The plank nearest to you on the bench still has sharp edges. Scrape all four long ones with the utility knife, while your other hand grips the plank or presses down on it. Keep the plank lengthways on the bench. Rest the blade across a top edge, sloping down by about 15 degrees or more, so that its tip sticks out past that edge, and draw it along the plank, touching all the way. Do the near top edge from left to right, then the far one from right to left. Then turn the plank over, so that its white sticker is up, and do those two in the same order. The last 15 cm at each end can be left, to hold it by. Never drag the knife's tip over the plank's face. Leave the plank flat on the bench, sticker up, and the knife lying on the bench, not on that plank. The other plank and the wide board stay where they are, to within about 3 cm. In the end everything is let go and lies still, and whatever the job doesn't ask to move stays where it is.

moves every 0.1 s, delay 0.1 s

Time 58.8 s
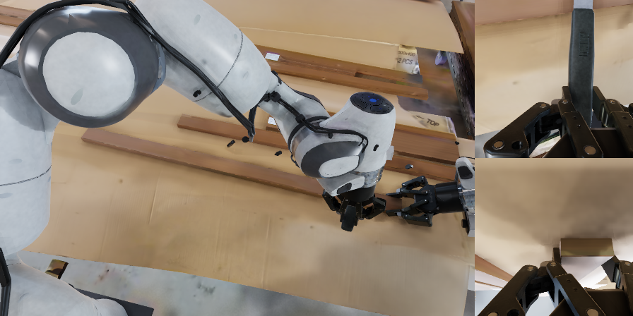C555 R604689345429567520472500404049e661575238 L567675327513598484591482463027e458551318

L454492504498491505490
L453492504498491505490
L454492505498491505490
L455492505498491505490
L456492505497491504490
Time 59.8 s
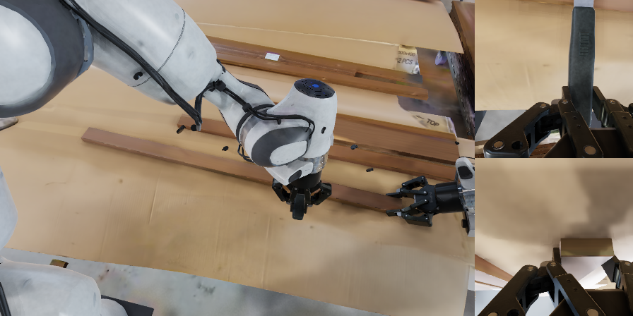C555 R604689345429567520472500404049e661575238 L536674335505599484598492484027e444539311

L457492508497495504490
L456492508497495504490
L456492509497496504490
L456492509497496504490
L457492509497496503490
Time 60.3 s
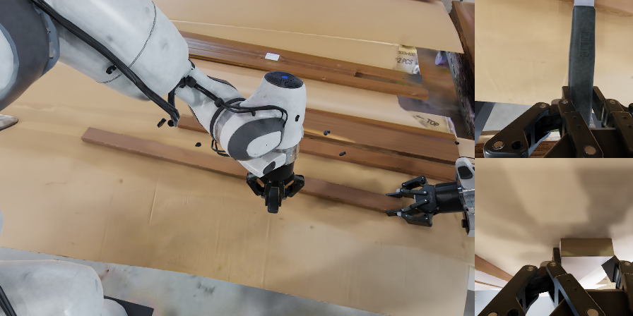C555 R604689345429567520472500404049e661575238 L520674339501598483600498493027e439535307

L457491509497496503490
L457491509497497503490
L457491510497497503490
L458492510497497502490
L458492510497497502490
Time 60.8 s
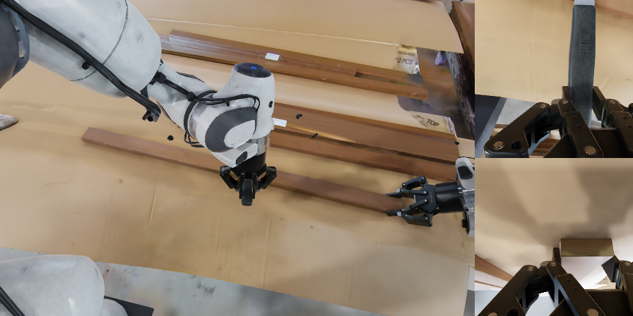C555 R604689345429567520472500404049e661575238 L504674344498598481600502500027e435532302

L458492511496497502490
L457492512496498502490
L457492513496498501490
L458493513496498501490
L458493513496497501490
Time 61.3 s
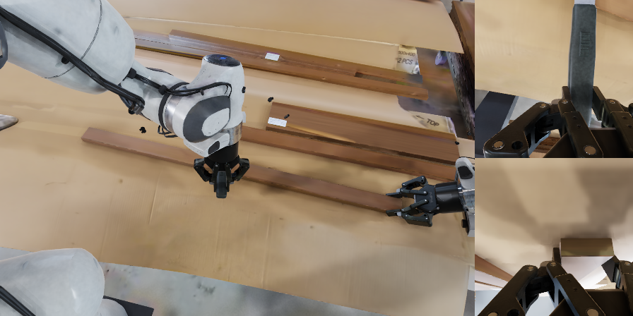C555 R604689345429567520472500404049e661575238 L487674350495597478600507505027e432530298

L459493513496497501490
L459493514496498501490
L459493514497498500490
L458494515497498500490
L457494516497499501490
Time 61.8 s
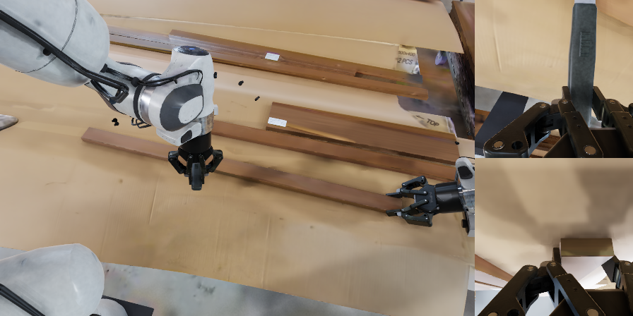C555 R604689345429567520472500404049e661575238 L471674355493597475599510511027e429529298

L456495517496499501490
L456495519496500502490
L455495521495500502490
L456495524494500501490
L458496525493500500490
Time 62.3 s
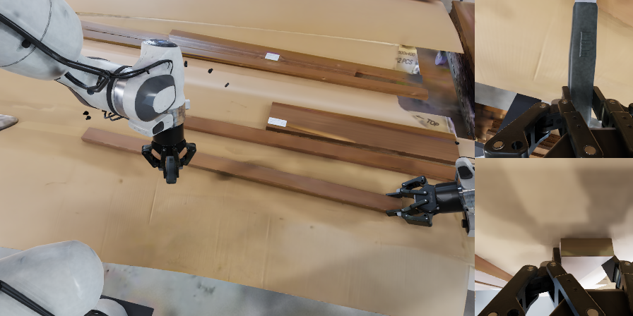C555 R604689345429567520472500404049e661575238 L452674360491595472598514517027e426530298

L459499526491500499490
L460502526491500498490
L461504527491500498490
L461506527492500497490
L461506526492500497490e470518531
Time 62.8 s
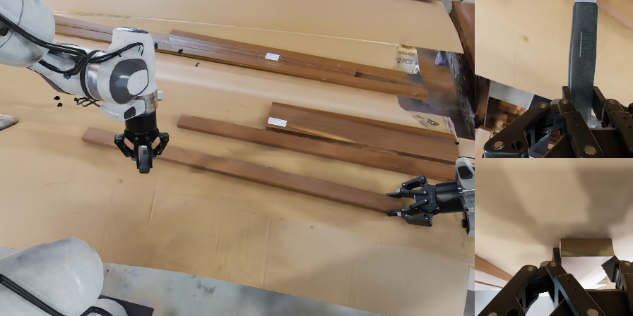C555 R604689345429567520472500404049e661575238 L434673367489593466596518520027e420531302

L460505525493500498490e470518528
L459504524493500498490
L462503522494501497490
L466503521494501497490
L473498519495502497490
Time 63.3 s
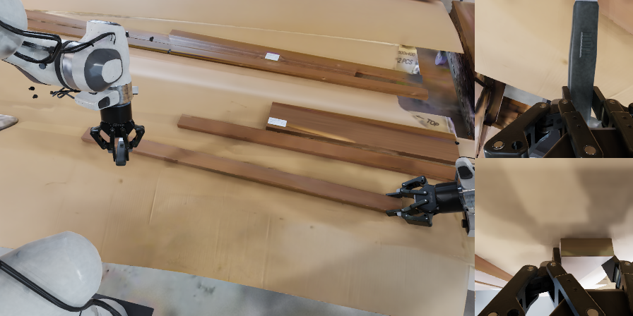C555 R604689345429567520472500404049e661575238 L417673373489592462595521522027e413535307

L479494519495503497490
L490483520496503496490
L497473521497504496490e490505504
L501477517497503496490e491504504
L503484512497503496490
